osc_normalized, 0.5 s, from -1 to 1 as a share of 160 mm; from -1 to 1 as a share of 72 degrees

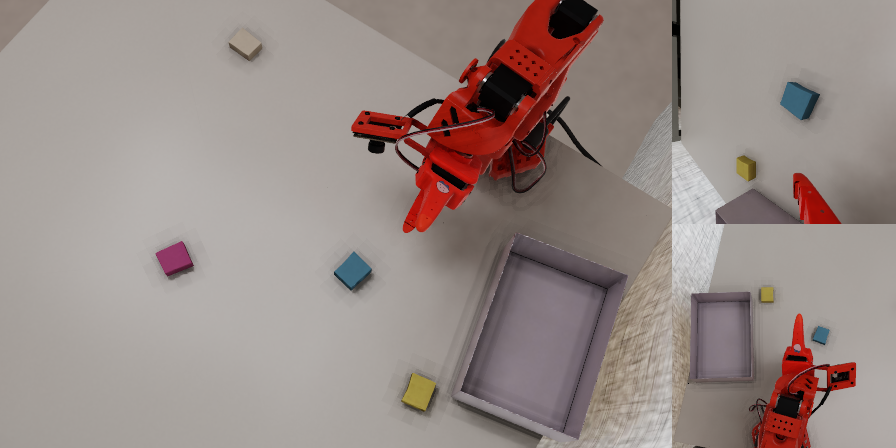R 151 5 85, 68 1 -73, -71 -23 -67, 115. Camera 358 96 766, -23 -20 -95, -66 75 0

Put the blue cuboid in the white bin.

[0.131, -0.079, -0.062, -0.237, 0.201, 0.265, -0.24]
